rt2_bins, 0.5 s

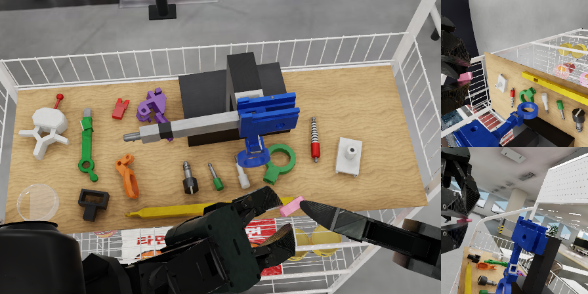R 427 -85 187, 41 91 1, 34 -14 -93, 5. L 417 -47 192, 43 -61 -66, 90 29 32, 20. Camera 239 38 774, 43 -3 -90, -8 -100 0

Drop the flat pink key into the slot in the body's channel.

0 143 130 141 98 96 157 255 128 151 151 118 149 158 198
